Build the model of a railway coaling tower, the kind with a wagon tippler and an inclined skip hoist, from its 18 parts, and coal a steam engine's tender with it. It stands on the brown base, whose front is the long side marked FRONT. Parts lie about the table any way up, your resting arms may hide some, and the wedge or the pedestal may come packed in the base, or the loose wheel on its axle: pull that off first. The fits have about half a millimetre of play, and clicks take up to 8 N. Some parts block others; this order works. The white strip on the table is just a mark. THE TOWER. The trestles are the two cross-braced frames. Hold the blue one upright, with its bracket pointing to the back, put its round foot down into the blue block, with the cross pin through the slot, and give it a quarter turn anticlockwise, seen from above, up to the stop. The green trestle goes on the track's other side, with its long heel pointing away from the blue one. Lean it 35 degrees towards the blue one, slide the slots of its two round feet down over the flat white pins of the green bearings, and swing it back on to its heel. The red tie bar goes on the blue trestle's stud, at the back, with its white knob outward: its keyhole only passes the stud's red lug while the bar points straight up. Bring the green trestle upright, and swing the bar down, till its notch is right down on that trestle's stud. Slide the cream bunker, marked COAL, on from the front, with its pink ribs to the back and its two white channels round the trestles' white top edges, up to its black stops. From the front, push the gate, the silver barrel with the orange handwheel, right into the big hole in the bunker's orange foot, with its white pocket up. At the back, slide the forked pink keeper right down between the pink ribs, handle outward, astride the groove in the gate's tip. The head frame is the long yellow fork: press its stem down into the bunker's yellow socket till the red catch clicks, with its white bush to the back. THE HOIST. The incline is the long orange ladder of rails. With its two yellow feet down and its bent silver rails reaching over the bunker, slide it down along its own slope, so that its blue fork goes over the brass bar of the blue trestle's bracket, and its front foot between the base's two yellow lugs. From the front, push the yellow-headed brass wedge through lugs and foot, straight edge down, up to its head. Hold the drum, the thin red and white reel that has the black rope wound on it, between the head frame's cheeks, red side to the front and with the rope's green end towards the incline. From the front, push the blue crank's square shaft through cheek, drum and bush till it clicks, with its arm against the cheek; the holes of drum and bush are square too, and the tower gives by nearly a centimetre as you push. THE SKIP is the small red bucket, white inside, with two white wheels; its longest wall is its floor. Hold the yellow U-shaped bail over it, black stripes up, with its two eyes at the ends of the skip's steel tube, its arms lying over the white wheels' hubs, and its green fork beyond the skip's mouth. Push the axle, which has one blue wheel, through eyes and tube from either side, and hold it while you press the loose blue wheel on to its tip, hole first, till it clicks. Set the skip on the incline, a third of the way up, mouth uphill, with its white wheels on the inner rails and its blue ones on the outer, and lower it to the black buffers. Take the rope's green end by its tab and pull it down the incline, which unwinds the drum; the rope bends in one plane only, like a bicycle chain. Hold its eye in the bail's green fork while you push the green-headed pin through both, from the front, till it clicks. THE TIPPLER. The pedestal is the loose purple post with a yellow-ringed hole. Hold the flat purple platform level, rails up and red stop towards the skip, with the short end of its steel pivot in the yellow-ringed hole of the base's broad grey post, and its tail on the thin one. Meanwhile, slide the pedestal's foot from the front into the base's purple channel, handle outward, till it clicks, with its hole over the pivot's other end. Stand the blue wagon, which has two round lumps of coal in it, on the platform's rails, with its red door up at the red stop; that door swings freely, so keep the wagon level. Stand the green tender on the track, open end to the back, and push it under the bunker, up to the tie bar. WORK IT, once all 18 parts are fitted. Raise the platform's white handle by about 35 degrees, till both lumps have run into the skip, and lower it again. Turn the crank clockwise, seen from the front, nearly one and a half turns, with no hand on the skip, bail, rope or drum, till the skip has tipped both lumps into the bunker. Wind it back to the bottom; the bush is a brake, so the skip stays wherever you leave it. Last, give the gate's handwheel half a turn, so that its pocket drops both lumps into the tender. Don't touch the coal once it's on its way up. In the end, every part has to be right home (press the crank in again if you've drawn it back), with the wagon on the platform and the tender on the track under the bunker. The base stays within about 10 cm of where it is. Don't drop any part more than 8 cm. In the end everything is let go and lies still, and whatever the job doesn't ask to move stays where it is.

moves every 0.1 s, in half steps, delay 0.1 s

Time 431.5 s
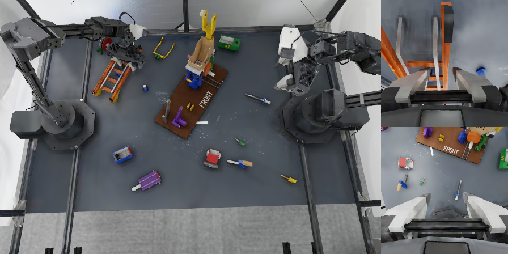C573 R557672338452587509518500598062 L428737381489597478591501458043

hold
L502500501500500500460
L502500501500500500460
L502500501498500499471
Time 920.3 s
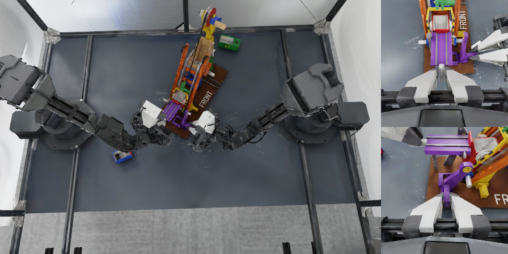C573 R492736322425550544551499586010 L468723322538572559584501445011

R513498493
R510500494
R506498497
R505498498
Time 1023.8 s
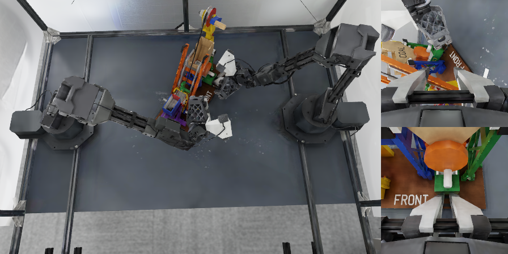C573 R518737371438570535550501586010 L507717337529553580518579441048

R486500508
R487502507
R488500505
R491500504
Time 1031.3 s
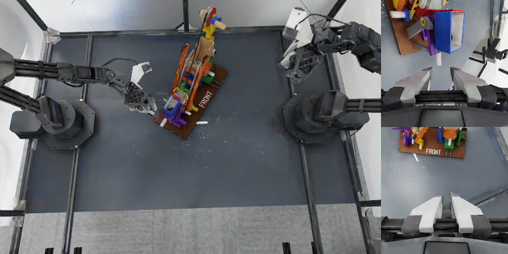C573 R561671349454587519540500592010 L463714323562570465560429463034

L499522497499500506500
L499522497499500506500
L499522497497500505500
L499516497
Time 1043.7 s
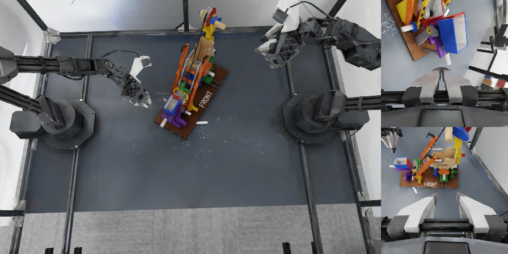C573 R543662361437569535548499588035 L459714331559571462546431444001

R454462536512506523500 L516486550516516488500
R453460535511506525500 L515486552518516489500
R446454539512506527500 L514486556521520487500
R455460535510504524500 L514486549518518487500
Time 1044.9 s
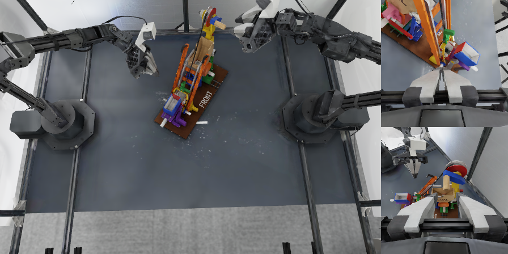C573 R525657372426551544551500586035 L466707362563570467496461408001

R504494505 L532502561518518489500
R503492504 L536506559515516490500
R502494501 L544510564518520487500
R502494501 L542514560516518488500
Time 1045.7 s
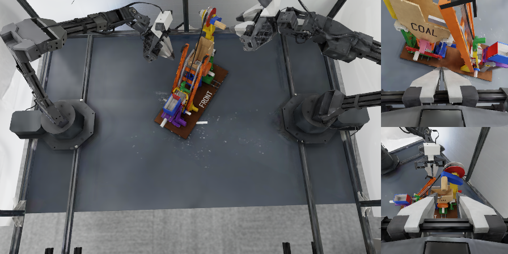C573 R526656373426550545552500586035 L479713381563570466467484407001

L548532561518520487500
L543530558517518486500
L543534554517518486500
L543536558519520486500
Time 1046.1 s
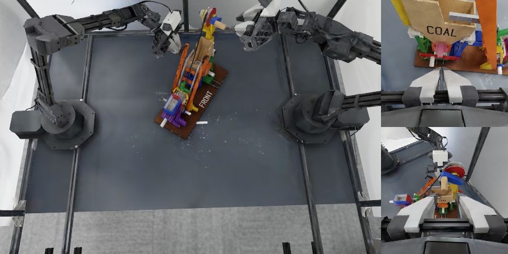C573 R526656373426550545552500586035 L487720390563569464454497412001

L540532552517518486500
L537534548517516486500
L533532544515514485500
L528526541513512489500
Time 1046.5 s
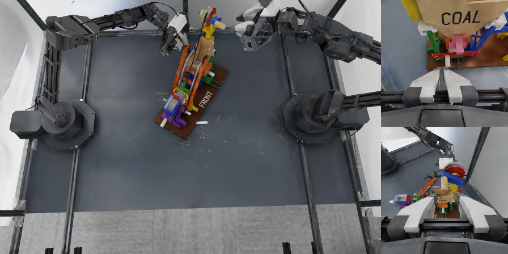C573 R526656373426550545552500586035 L493728397563569464443509418001

L525520530510508490500
L524514523508506491500
L521512516507504492500
L520504513504502493500
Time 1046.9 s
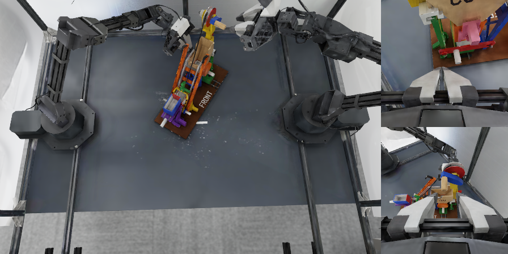C573 R526656373426550545552500586035 L496733400563568463439514422001

L518500508
L520498502
L519498499
L523498497
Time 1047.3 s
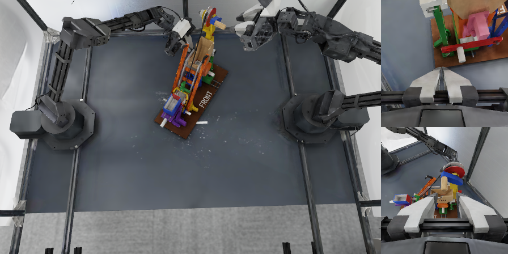C573 R526656373426550545552500586035 L497736400563568464439515422001

L524496495
L520494497
L516490500
L512486502
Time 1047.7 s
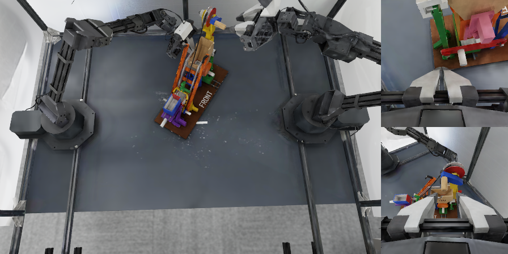C573 R526656373426550545552500586035 L498737399563568463439515422001

L512486502
L512486502
L511486504
L509490500
L504494500
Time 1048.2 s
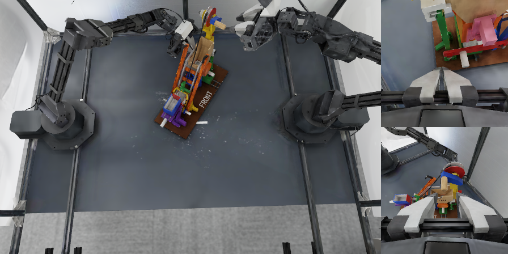C573 R526656373426550545552500586035 L499736400565567464439516422001

L503496499
L502496501
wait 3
L504504497
L506508497
L504510497
L504514497
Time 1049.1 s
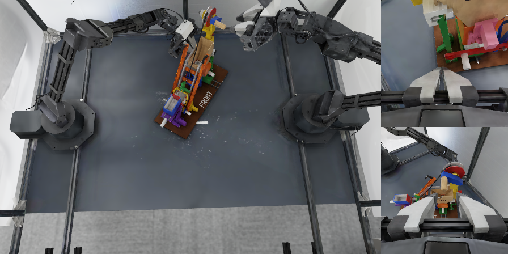C573 R526656373426550545552500586035 L501736399565567464439517422001

L505516496
L504514497
L505514496
L505518498
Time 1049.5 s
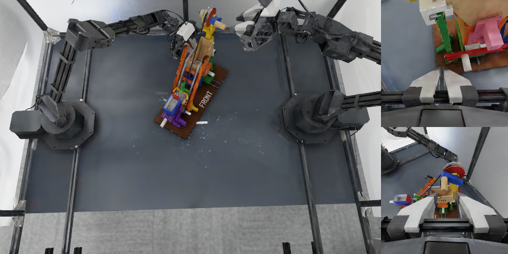C573 R526656373426550545552500586035 L501737399565567464439517422001

L505514498
L503512499
L500512500
L500512500
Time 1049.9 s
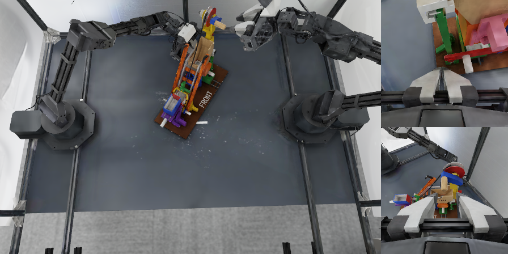C573 R526656373426550545552500586035 L502739399565567464439517422001

L498514499
L498512499
L498514499
L498516499
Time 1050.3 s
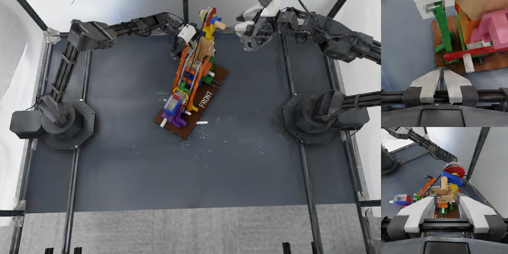C573 R526656373426550545552500586035 L502740399565567464439517422001

L497518498
L498516499
L498518499
L500500500500500500500
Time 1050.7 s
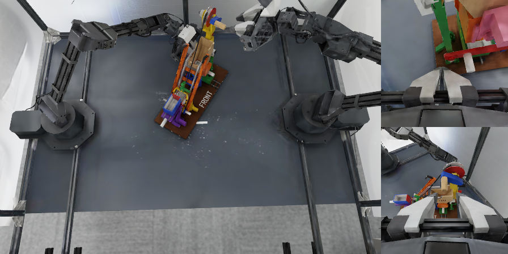C573 R526656373426550545552500586035 L503741399566566464440518422001

L500500500
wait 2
L501504498
L500504500
L498512499
L497512501
L497516501
L498522499
L496524500
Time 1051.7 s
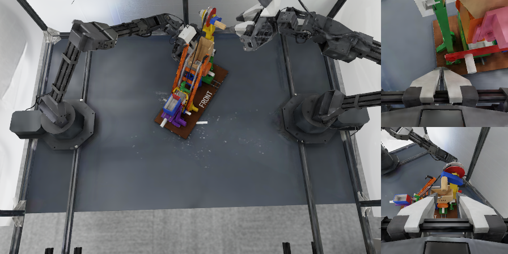C573 R526656373426550545552500586035 L503741399566566465440519422001

L496524500
L494526499
L494524499
L492524498
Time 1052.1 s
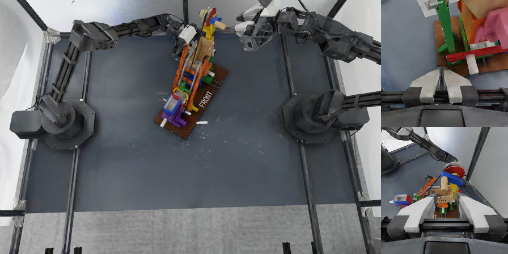C573 R526656373426550545552500586035 L504741399567565465440519422001

L492524498
L492524498
L492524498
L490526497
L490526497
R492504502 L492526498
R484510505 L492528498
R474518506 L490528497
R469520506 L490528497
R473516503 L490530497
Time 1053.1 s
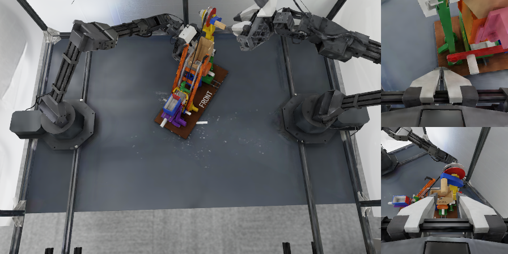C573 R523658374426550545552500585035 L504741399567565465440520422001

R477512503 L490530497
R479510504 L490528497
R481508505 L490530497
R485504503 L490528497
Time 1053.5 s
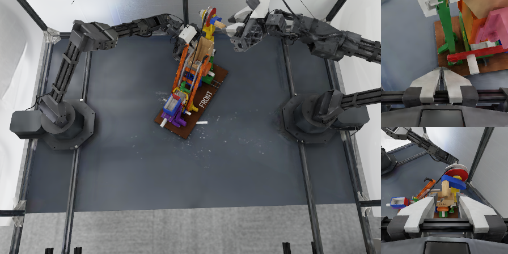C573 R520660375426550545552500586035 L504741399567565465440520422001

R486502504 L490530497
R485504506 L490530497
R488504505 L491528495
R490502506 L490528497
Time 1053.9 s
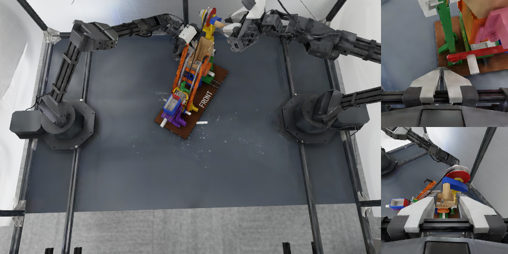C573 R518661376426550545552500586035 L504741399567565465440520422001

R490502506 L490528497
R491502504 L490530497
R494498503 L490528497
R496498503 L490528497
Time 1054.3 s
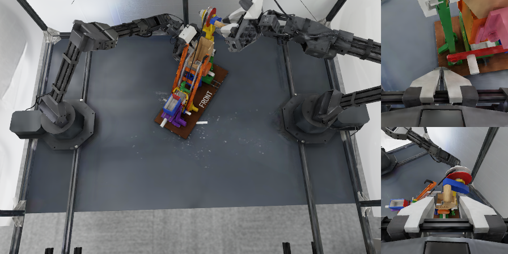C573 R517662376426550544551500586035 L504741399567565465440520422001

R497496501 L490530497
L490528497
L490528497
L490528497
L490528497
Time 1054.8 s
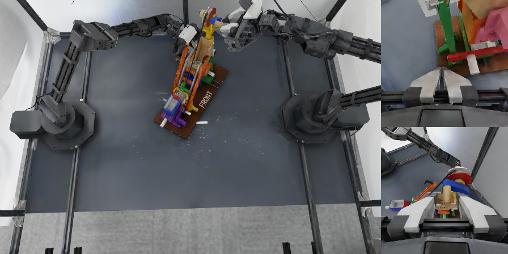C573 R516662376426550545551500586035 L504741399567565465440520422001

R499500502500500500465 L490528497
R500500500500500500465 L490528497
R500500500500500500480 L490528497
R500500500501500498487 L490528497
